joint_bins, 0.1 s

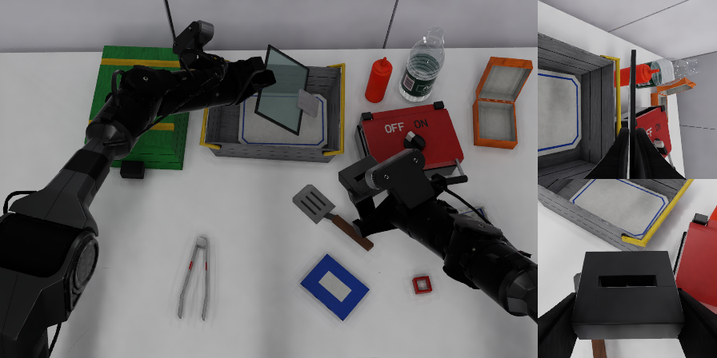R joints 22 92 -43 -63 -6 56, 372 -131 141, 67 40 -63, 51 -86 0, 60. L joints -15 127 -101 -71 40 23, 535 27 186, 46 -74 -49, -9 -58 81, 3. Camera 17 24 924, 43 0 -90, 0 -100 0

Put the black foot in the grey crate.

128 128 128 129 129 128 126 128 137 126 111 127 139 0
